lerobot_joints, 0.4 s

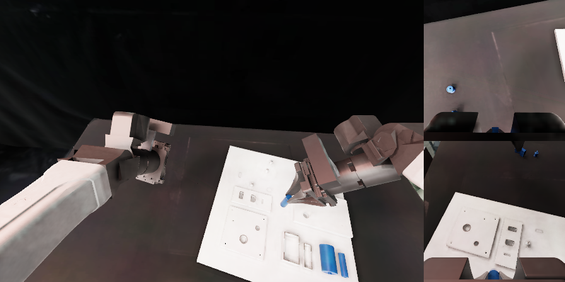R joints 4 110 96 -74 -45 -86, 365 -141 129, 0 71 -71, 100 1 1, 12. L joints -5 104 78 -28 6 8, 435 198 84, 57 -16 -81, -27 -96 1, 6. Camera 192 55 550, 63 0 -78, 4 -100 2
{"right_j1.pos": 3.5, "right_j2.pos": 109.9, "right_j3.pos": 96.4, "right_j4.pos": -73.7, "right_j5.pos": -44.8, "right_j6.pos": -86.4, "right_grip.pos": 17, "left_j1.pos": -5.3, "left_j2.pos": 104.3, "left_j3.pos": 78.3, "left_j4.pos": -28.5, "left_j5.pos": 6.2, "left_j6.pos": 8.1, "left_grip.pos": 9}

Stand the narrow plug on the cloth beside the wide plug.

{"right_j1.pos": 3.5, "right_j2.pos": 109.9, "right_j3.pos": 96.4, "right_j4.pos": -73.7, "right_j5.pos": -44.8, "right_j6.pos": -86.4, "right_grip.pos": 0, "left_j1.pos": 2.6, "left_j2.pos": 103.7, "left_j3.pos": 73.7, "left_j4.pos": -26.7, "left_j5.pos": 13.3, "left_j6.pos": 18.9, "left_grip.pos": 0}
